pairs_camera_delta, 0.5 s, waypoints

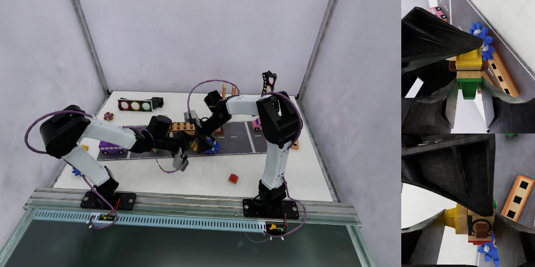R -16 51 994, -74 59 31, -16 -61 77, 63. L -38 37 993, 83 18 53, -48 73 49, 31. Camera 819, -1 -73 -69

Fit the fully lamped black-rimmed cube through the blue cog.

R: position x=+0 y=+0 z=+0 rotation rx=+0.3 ry=-0.5 rz=-0.3 grip=-41 | L: position x=-1 y=+0 z=-1 rotation rx=-0.1 ry=+0.0 rz=+0.2 grip=+17
